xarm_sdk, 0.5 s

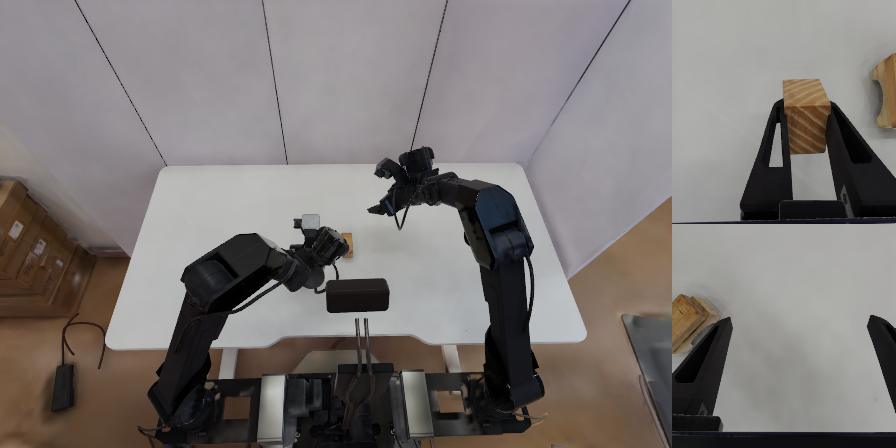R 477 -118 117, 43 48 -76, 71 -70 -4, 88. L 364 68 82, 76 1 -65, 1 -100 -1, 24. Camera -133 28 919, 56 -2 -83, -3 -100 0
right.set_servo_cartesian([476.8, -117.9, 116.5, -177.2, -40.5, 43.8])
right.set_gripper_position(771)
left.set_servo_cartesian([364.4, 67.8, 82.3, -179.1, -49.6, -0.2])
left.set_gripper_position(206)

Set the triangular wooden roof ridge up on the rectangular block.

right.set_servo_cartesian([476.7, -117.8, 116.5, -177.3, -40.5, 43.8])
right.set_gripper_position(777)
left.set_servo_cartesian([381.8, -0.7, 86.8, -179.3, -49.7, -0.3])
left.set_gripper_position(0)
